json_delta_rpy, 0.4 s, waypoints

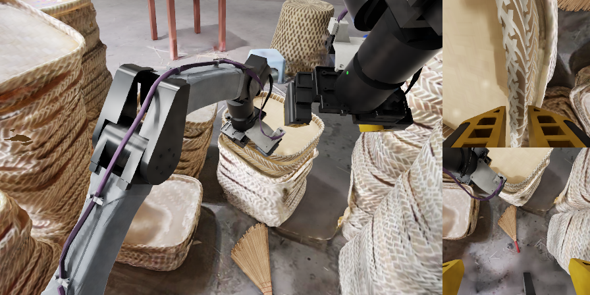R 278 -146 551, 46 2 -89, 3 -100 0, 93. L 493 -41 323, 35 -18 -92, -71 58 -39, 15. Camera -58 0 786, 74 3 -67, 8 -100 4

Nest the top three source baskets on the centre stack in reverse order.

{"right": {"position": {"x": 0.0, "y": -0.1, "z": 0.1}}, "left": {"position": {"x": 1.0, "y": 0.8, "z": -20.0}, "rotation": {"roll": 1.4, "pitch": 1.6, "yaw": 0.5}, "grip": 0.12}}
